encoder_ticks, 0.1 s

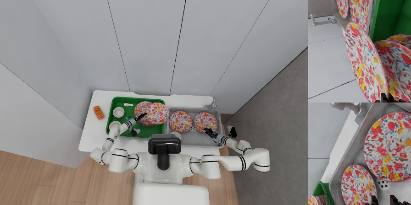R joints 9 42 -156 -87 20 -32 131, 305 -347 153, 56 47 -69, -49 -48 -72, 26. L joints -7 -97 113 69 46 31 34, 430 151 135, 68 -64 -36, -7 43 -90, 2. Camera -120 48 1435, 46 3 -89, 6 -100 0
2148,2521,276,1061,2279,1681,3544,26,1973,942,3338,2838,2572,2398,2430,2

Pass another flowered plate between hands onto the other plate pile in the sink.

2109,2556,321,998,2288,1669,3480,28,1938,937,3401,2889,2584,2356,2402,0
